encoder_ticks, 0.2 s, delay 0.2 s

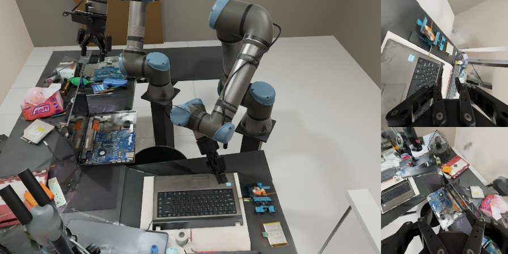R joints -73 -54 -112 -79 84 15, 370 -335 416, 45 0 -89, 2 -100 1, 87. L joints -95 -106 -112 -195 -133 46, 460 289 122, 47 67 -58, 34 47 82, 38. Camera 1110 499 1056, -63 -34 -70, -47 88 0
1221,1430,775,1147,3000,2214,87,963,838,770,-176,529,2566,38

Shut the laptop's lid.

1221,1430,775,1147,3000,2214,87,1248,891,826,-286,529,2566,38
